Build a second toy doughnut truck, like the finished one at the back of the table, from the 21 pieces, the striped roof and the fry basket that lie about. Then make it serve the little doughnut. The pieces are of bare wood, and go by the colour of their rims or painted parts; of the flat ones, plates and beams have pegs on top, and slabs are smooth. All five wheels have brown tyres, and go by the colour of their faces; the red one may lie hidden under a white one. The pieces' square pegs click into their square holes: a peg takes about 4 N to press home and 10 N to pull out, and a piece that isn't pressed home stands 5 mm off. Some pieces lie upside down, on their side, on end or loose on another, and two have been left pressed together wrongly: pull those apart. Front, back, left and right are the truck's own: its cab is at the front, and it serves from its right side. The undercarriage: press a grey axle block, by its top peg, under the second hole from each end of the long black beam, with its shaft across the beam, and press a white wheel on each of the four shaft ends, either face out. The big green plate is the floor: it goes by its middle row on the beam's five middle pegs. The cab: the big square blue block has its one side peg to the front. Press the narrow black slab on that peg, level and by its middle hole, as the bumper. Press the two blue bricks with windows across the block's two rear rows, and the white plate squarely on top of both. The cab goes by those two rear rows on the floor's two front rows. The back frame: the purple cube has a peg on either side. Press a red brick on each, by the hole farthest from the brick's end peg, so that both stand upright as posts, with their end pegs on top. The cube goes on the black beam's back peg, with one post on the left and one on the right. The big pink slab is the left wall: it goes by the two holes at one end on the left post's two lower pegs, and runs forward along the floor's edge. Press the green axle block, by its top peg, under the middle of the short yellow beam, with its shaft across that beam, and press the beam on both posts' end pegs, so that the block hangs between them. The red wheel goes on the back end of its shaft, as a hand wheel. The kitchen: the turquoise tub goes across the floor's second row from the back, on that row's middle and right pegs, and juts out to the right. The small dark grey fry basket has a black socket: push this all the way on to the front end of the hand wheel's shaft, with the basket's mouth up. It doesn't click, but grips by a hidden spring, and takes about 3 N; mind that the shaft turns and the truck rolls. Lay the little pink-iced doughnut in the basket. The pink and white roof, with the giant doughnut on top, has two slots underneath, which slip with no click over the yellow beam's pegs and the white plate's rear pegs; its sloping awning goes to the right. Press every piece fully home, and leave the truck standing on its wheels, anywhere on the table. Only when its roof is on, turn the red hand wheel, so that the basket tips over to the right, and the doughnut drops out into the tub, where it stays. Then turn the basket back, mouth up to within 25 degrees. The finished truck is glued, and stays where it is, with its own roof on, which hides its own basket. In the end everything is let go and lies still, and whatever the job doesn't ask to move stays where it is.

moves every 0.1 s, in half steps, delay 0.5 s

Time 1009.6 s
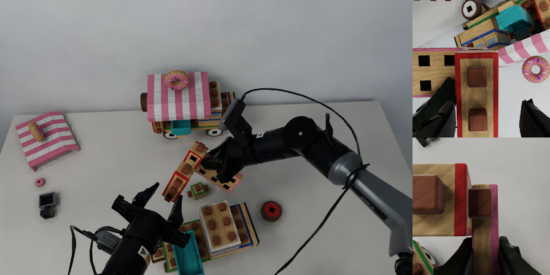C558 R496650326426565516539523589016 L479643307525543587413471540045

R498490498 L466470468496500494500
R498492498 L455482472489496489500
R498490498 L444488469481492483500
R498492498 L444488469481492483500
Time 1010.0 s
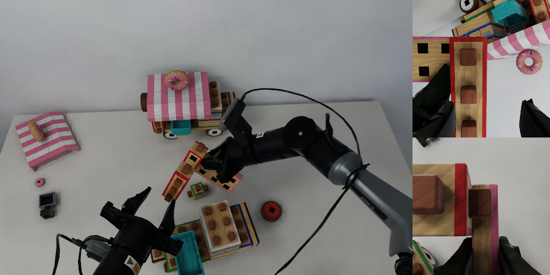C558 R496650326426565516539523589016 L474635300528540587411476539045

R498494498 L445498475477486481500
R498494500 L447506485473484477500
R498494498 L464512490479488483500
R498494498 L480512495488492493500
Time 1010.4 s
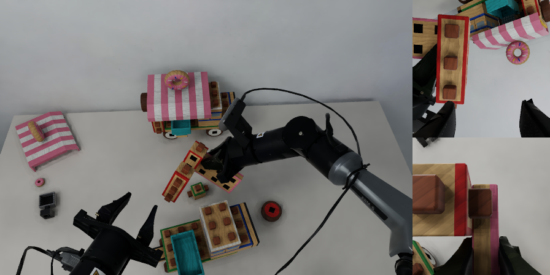C558 R496650326426565516539523589016 L467630296529541586409484538045

R498494498 L494510498494498500500
R498494498 L496508500
R498494498 L498508500
R498494498 L500508498
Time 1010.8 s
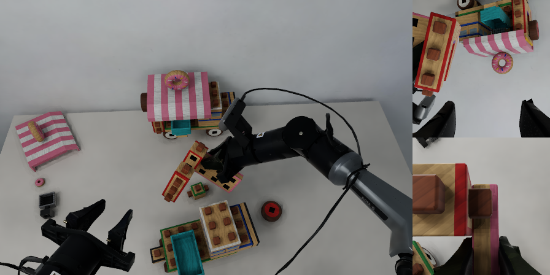C558 R496650326426565516539523589016 L458628293530547583406502533045

R498496500 L502508498
L502508498
L502506498
L502506498
